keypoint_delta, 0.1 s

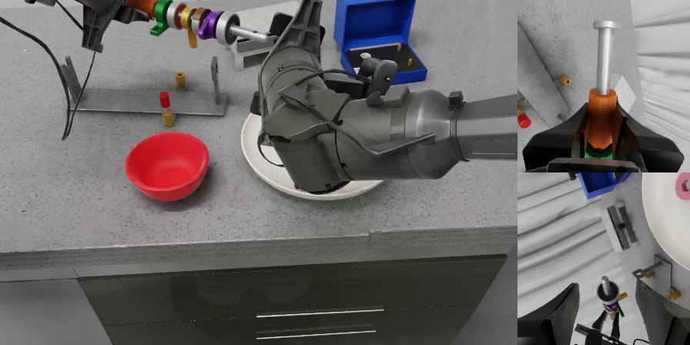R 19 309 483, -8 27 96, -28 92 -28, 62. L -168 316 628, 34 69 64, 33 -72 61, 24. Camera 480, -2 72 69, 100 2 0

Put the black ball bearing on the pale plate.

R486510512483493501493504498 L518495502504513482518479513
